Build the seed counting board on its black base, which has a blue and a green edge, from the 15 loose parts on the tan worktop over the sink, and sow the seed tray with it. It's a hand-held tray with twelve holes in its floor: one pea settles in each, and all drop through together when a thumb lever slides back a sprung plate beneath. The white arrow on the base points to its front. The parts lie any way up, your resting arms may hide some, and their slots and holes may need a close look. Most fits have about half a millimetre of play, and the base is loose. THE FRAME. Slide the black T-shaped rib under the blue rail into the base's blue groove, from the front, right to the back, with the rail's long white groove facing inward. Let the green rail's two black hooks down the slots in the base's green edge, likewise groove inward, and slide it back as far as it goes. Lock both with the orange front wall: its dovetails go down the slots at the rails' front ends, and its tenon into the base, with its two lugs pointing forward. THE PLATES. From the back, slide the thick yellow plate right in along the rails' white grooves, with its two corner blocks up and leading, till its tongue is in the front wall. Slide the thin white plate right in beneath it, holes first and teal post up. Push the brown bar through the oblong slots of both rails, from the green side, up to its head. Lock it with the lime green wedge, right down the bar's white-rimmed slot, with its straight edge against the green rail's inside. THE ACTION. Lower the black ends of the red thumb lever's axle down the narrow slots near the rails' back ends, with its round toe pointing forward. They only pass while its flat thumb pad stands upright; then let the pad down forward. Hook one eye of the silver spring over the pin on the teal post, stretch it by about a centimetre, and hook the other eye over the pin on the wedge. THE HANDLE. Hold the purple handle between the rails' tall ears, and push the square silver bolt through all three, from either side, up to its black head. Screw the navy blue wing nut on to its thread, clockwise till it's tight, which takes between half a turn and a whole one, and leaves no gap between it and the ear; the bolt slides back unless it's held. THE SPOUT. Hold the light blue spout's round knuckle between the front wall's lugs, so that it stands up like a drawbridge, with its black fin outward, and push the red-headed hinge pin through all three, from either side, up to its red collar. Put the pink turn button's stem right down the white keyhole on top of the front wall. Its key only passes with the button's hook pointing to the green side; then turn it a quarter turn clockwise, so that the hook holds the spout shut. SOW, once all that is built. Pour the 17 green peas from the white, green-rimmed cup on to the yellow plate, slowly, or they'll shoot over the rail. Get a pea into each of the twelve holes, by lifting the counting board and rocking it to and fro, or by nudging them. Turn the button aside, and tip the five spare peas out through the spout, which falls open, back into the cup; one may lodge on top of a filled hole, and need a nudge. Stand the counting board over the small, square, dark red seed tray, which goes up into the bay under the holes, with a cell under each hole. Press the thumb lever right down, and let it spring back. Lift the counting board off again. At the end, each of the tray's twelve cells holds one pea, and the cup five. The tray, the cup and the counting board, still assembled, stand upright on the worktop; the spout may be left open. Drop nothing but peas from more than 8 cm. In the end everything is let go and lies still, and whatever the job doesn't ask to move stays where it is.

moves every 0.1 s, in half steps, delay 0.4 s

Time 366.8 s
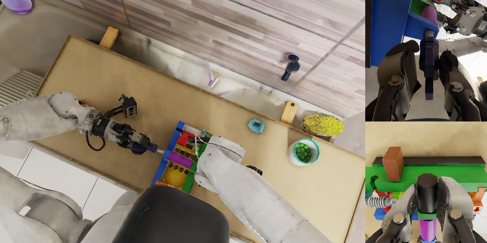C578 R515733263500600501460500408021e560635207 L475733281592501462513406531021e369677274

L509500495
L509498495
L508498493
L509500495
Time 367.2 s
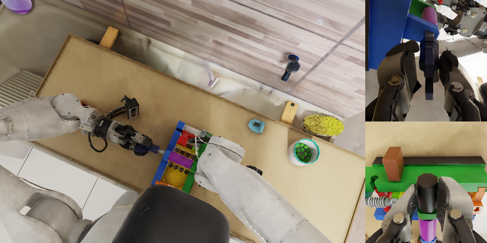C578 R515733263500600501460500408021e560635207 L477733280592501462513406531021e370677275

L509500495
L509500495
L511500495
L511500495
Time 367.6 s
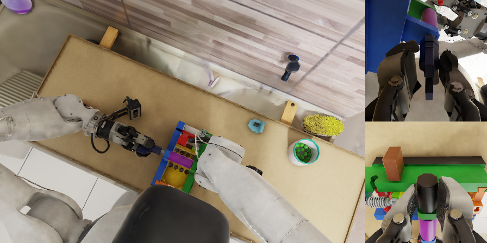C578 R515733263500600501460500408021e560635207 L478733280592501462514406531021e371677276

L507500496
R497500503 L503500497
R495500504 L503498497
R495500504 L503498497
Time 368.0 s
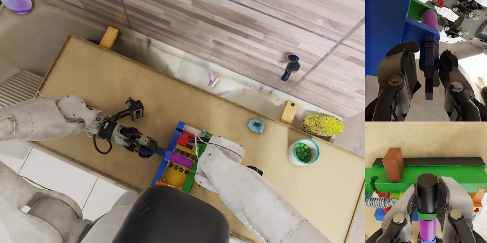C578 R516733263501600500460501408021e560635207 L480733279592501462513406531021e372676278

R495500504 L503500497
R495500504 L503500497
R495500504 L503498497
R495500504 L503498497
R495500504 L503500497
R495500504 L503500497
R495500504 L503500497
R495500504 L503498497
R495500504 L501498498
R495500504 L503498497540498481490
R495500504 L503498497583496464490
R495500504 L503496497592496459490
R494500502 L503496497592500459490e466554473
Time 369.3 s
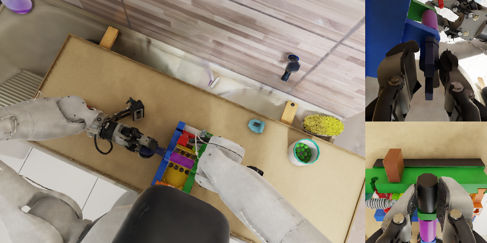C578 R516733263501600500460500408021e560635207 L480733279592501462513406531021e372676278

R494500502 L503496497595502456490e466564471
R495500504 L501496498602500452490e476554476
R493500504 L501496496614500448490e485540484
R493500504 L501496496627500442490e491528490
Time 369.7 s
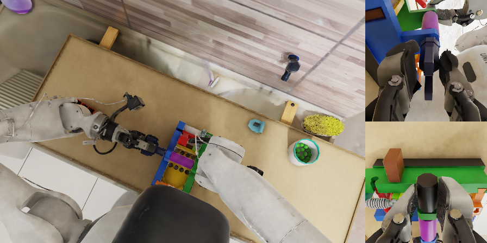C578 R516733263501600500460500408021e560635207 L481733279593500463490404475021e370680276

R493500504 L498496494642502437490e498518499
R493500504 L500494494657504431490e503510503
R493500504 L497494490667506424490
R492500502 L496494487675510421490
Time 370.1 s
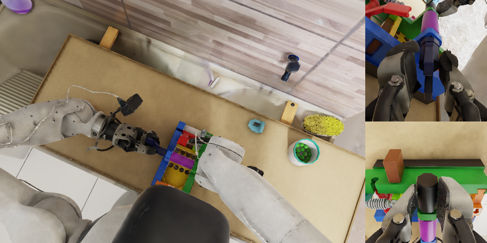C578 R516733263501600500460500408021e560635207 L481733279593498462471433432021e366687272

R494498500 L500500500500500500490
R494498500 L500500500500500500490
R496498499 L500502500521500494490
L502500501508500498490
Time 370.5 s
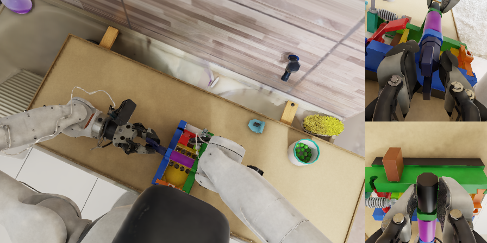C578 R516733264501600501460501409022e560635207 L482732280594499465466472410021e364689271

hold
hold
hold
hold
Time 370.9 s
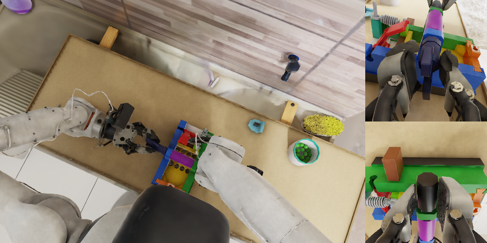C578 R516733264500600501460501409022e560635207 L482733280594500465466479408021e364689271

L499500498501508502490
L499500496502518501490
L501502496547512481490
L503502497586504461490
L503502495595500456490
L501502496595500456490
L501502498595500456490
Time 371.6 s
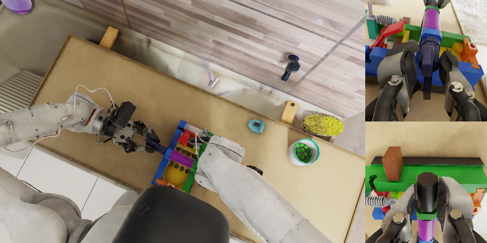C578 R516733264500600501460501408022e560635207 L482732280591501459459488409021e366688273

L501502498595500456490e504492505
L502502499595500456490e506490506
L502502499596500458490
L502502501554498477490
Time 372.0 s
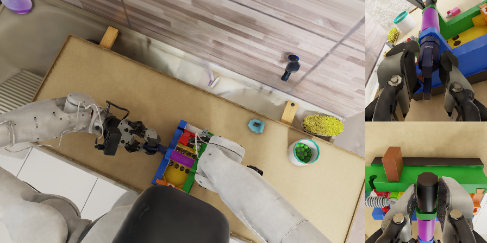C578 R516733263500600500460501408022e560635207 L482732279591500459468562429021e366689273

L502500501511498495490
hold
hold
hold
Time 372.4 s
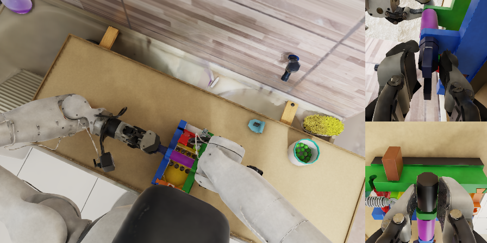C578 R516733263500600501460501408022e560635207 L482732279591500458494599485021e367688274

L502500501535500485490
L502500501568500469490
L502500501542498479490
R498500501500500500506 L502500501509498495490
hold
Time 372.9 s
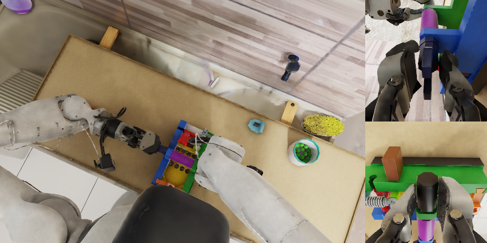C578 R516733263500600501460501408022e560635207 L482733279591500459497600494021e367689274

hold
hold
L501498502533500486490
L501498502568500469490
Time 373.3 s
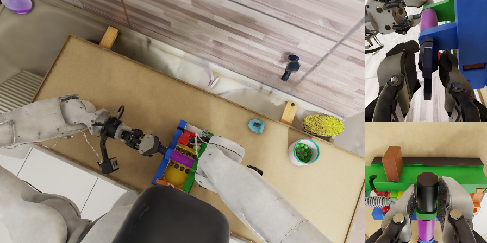C578 R516733263500600501460501408022e560635207 L482733279591499459509598518021e367689274

L501498502542500479490
L501498502506498494490
hold
hold
hold
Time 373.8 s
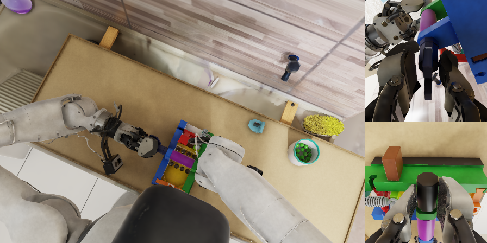C578 R515733263500600501460501408022e560635207 L482733279591500458521587544021e366689274

hold
hold
hold
hold
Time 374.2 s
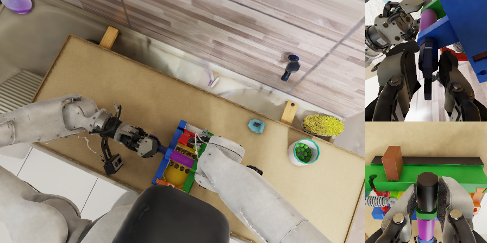C578 R515733264500600501460501408022e560635207 L482733279591499459522586545021e366689274

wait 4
L502498501500500500540
L502498501500500500540
L502498499500500500540
L500500500500500500538
L500500500500500500524
L501500502500500500512
hold
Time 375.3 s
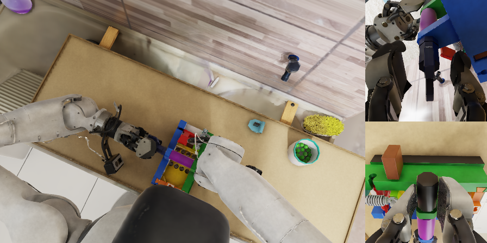C578 R515733264500600501460501408022e560635207 L482733279591499459522586545053e367689274

hold
hold
hold
L498500501500494500500
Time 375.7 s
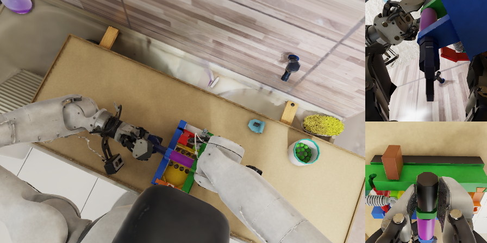C578 R515733264500600501460501408022e560635207 L482733279591499459522586545084e366689274

L499500502500486500500
L498500501459490517500
L499500496416498534500
L498500494401502539500
L498498494400502537500
L498500494405502538500
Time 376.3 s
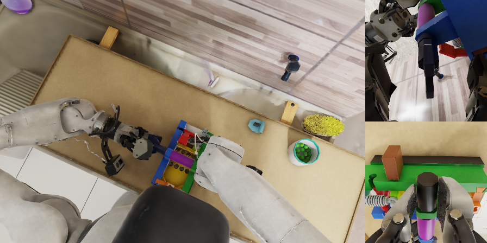C578 R515733264500600501460501408022e560635207 L482733280593499464517589542084e365690271

L499500496407502537500
L499498496406502535500e504490505
L499500496404502536500
L499500498407502537500
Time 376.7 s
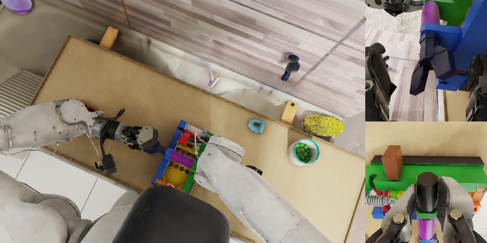C578 R515733264500600501460501408022e560635207 L482733280594500465489595472084e364689271

L500502500407500539500
L499502498405500538500
L499500496407502537500
L498502494407504537500
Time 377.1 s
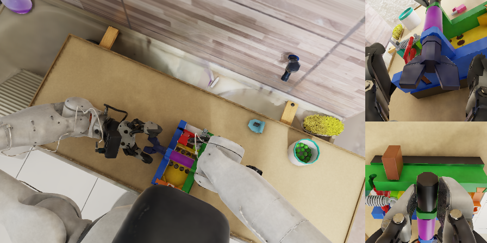C578 R515733264500600501460501408022e560635207 L482732280593500464468546417084e365688272

L499500496407502537500
L499502496403502538466e535442533
L496500495395502541466e535448531
L494502495432504529460e522466518
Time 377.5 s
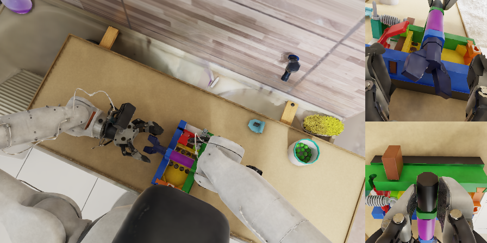C578 R515733264500600501460501408022e560635207 L483732280593501464466470411084e366687272

L494498495460502514460e511482509
L497500497489502504460
L499500498498502501471
L499500498500500500479
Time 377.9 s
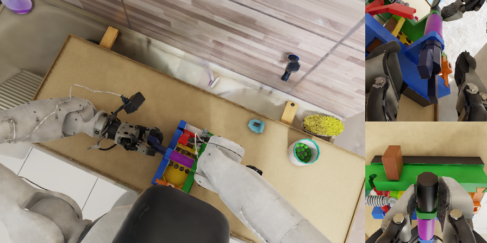C578 R515733264500600501460501408022e560635207 L483733280593501464479420443050e370681276

L499500498500500500479
L499500498500500500479
hold
hold
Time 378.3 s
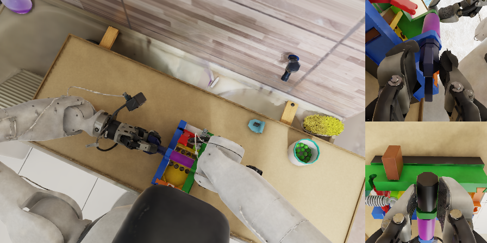C578 R515733264500600501460501408022e560635207 L482733280593501463482414453021e370680277

hold
hold
L499500498541500485490
L499500498584500468490
L500500500557500476490e476540478
L498500501527500487490e491520490
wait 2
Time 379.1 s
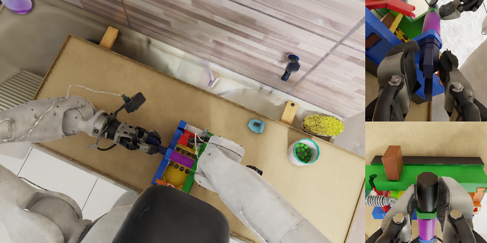C578 R515733264500600501460501408022e560635207 L482733279593502462476425438021e368682275

hold
L501502502541498483490
L501502502582498466490
L501500502559498475490
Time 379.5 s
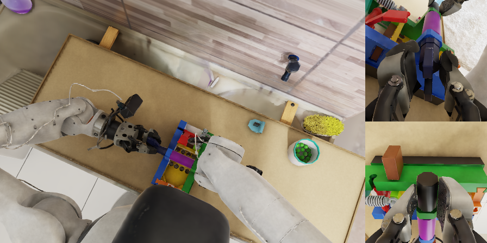C578 R515733264500600501460501408021e560635207 L482732279593501463471440426021e366687272

L498502501526500490490
hold
hold
hold
hold
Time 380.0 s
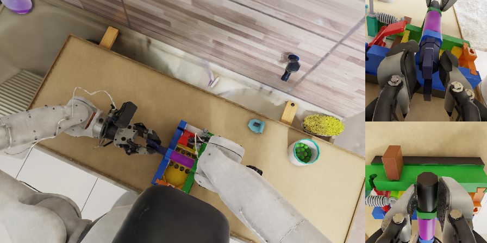C578 R515733264500600501460501408022e560635207 L482732279593501463465474410021e365688271

L499502502500506500490
L498502501500514500490
L500502500541510483490
L500502500581502465490
L501502502551500476490
L501502502511500495490
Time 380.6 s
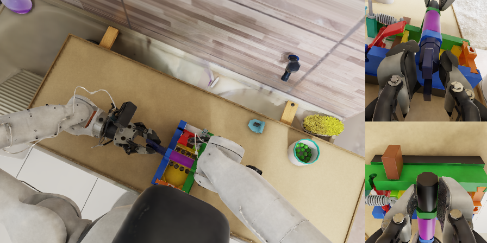C578 R515733264500600501460501408021e560635207 L482732279592500460462475411021e365688272

hold
hold
hold
L501502502540498481490
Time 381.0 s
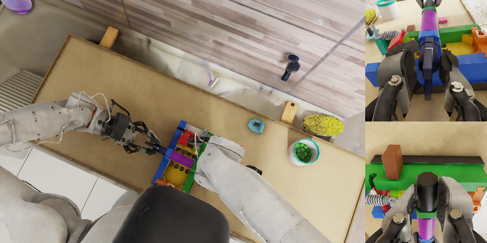C578 R515733264500600501460501408022e560635207 L482732279591500458458514410021e367689274

L501502502582498462490
L501502502552498478490
L499502504511498496490
L499502504
L501502504
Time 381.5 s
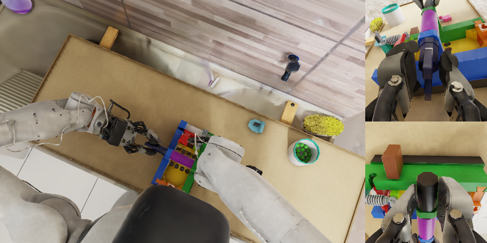C578 R515733264500600501460501408022e560635207 L482732279591500458461537416021e367689274

L501502504
L499502504
L499502504
L501502504
L501502504
L499502504
L499502504
L501502504
L501502504
L499502504540500481490
L499502504582500462490
L501502504551498476490
L501500504509498495477
L501498502500500500478
